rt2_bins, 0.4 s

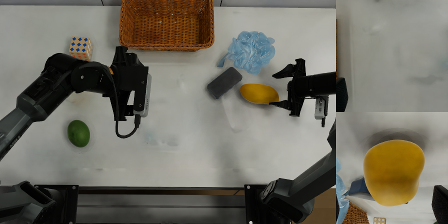R 319 -342 67, 19 56 -81, -98 18 -11, 80. L 262 47 238, 20 -47 -86, -97 2 -23, 88. Camera -10 -21 948, 29 0 -96, 0 -100 0

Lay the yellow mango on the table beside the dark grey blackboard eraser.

0 128 126 139 127 119 127 50 128 128 128 128 128 128 30
